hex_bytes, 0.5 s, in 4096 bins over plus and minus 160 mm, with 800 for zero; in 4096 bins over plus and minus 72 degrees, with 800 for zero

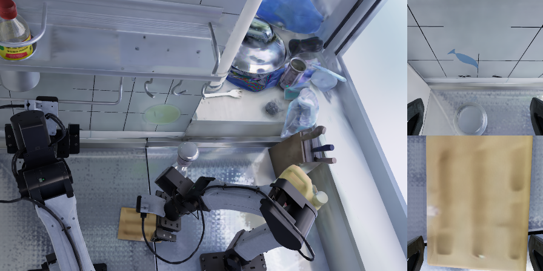R 157 1099 395, -37 93 -10, -2 10 99, 97. L -148 804 489, -13 56 82, 99 -1 17, 98. Camera 1120, 23 81 54, 96 -27 0

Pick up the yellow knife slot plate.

7EC7A882C7C48097EF012800800800800800800000
